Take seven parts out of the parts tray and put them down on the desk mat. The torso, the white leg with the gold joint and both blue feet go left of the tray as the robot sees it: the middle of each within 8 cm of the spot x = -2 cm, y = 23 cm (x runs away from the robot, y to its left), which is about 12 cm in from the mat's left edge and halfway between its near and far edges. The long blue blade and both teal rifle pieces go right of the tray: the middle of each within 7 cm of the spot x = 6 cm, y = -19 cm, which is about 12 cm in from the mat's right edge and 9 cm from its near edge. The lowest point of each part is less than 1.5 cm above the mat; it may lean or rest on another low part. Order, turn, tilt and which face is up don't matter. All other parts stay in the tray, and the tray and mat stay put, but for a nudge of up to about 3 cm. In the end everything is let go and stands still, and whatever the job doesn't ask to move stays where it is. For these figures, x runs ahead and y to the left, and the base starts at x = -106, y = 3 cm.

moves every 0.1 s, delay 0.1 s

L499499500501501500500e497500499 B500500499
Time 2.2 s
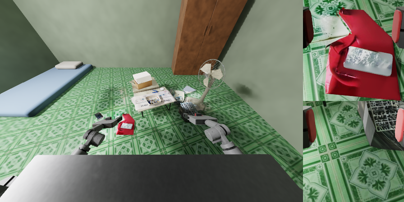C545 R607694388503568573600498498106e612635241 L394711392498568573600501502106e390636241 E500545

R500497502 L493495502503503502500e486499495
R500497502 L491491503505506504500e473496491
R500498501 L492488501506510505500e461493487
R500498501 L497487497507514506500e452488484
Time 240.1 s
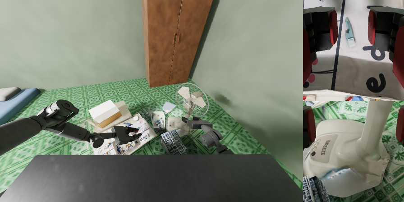C545 R611708391502568573600498500106e617632241 L468726355559570539556499417071e383582303 E500545

L490493494501499499526
L491494495501499499511
L490496494501499499500
L489498493501499499500
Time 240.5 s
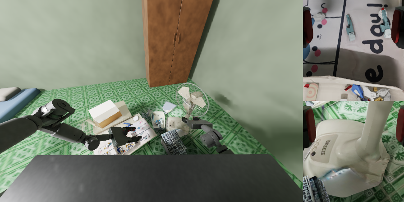C545 R611708391502568573600498500106e617632241 L464723352559569541558499418106e379580302 E500545

L488499493501499499500
L489500491501499499500e484505491
L489499491501498499500e484505490
L488499491
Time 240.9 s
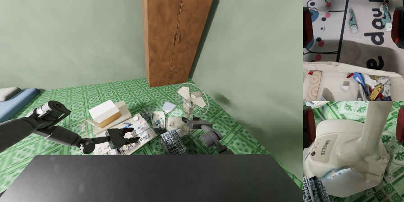C545 R611708391502568573600498500106e617632241 L459722349560568544559500419106e374581300 E500545

L488500492500499499500
L490500494
L490500493501499499500
L490500493
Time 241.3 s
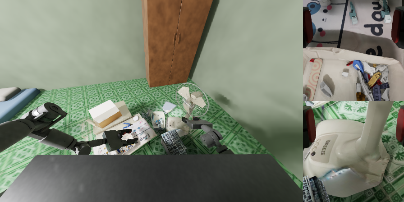C545 R611708391502568573600498500106e617632241 L454722346560566545560500420106e370582297 E500545

L491501492501499499500
L491501493
L492501494500499499500
L493501495
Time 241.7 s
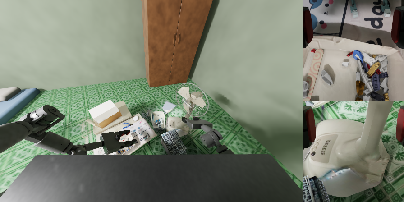C545 R611708391502568573600498500106e617632241 L450722343560565546561500421106e367584294 E500545

L494501495501499499500
L494501495e492504492
L494500496
L495500496
